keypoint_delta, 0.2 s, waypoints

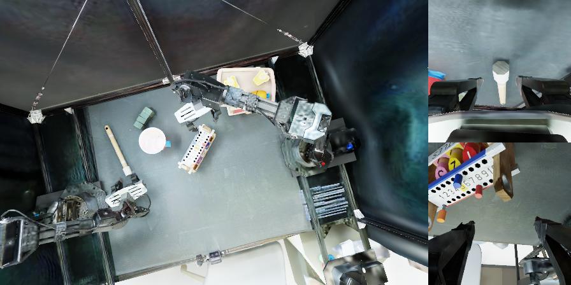R -26 799 132, 17 92 -36, 88 3 48, 58. L -346 960 -49, -22 79 56, -91 4 -42, 46. Camera 1002, 0 100 9, 100 0 0

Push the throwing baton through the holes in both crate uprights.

R500500500496500498504500502 L498524518484493495490498503
